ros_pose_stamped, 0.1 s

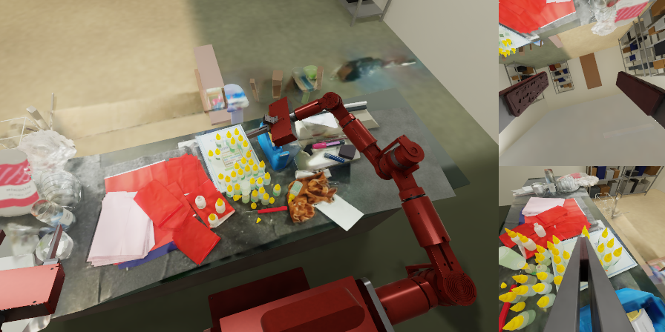R 622 -74 195, 21 80 -56, 97 -25 0, 0. L 340 492 415, 94 1 -34, 9 96 26, 94. Camera 70 92 952, 49 -14 -86, -28 -96 0
right_pose: {position: {x: 0.6223, y: -0.0745, z: 0.1953}, orientation: {x: -0.698, y: -0.543, z: -0.369, w: 0.286}}
right_gripper: {position: 0.0000}
left_pose: {position: {x: 0.3397, y: 0.4919, z: 0.4153}, orientation: {x: 0.111, y: 0.812, z: 0.083, w: 0.567}}
left_gripper: {position: 0.0940}

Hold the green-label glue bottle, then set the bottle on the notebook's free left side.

right_pose: {position: {x: 0.6216, y: -0.0751, z: 0.1898}, orientation: {x: -0.710, y: -0.535, z: -0.363, w: 0.279}}
right_gripper: {position: 0.0240}
left_pose: {position: {x: 0.3397, y: 0.4920, z: 0.4154}, orientation: {x: 0.111, y: 0.812, z: 0.083, w: 0.567}}
